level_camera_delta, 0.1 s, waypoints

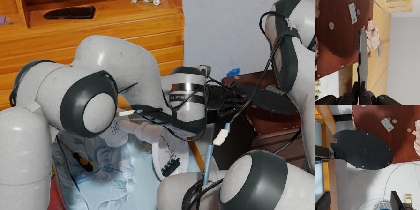R 375 595 753, 3 94 33, 99 -8 14, 89. L 290 768 836, 90 36 26, 34 -93 14, 7. Camera 915, 0 68 73, 100 0 0

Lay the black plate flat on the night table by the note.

R503492496504500497500 L554533549507503507493
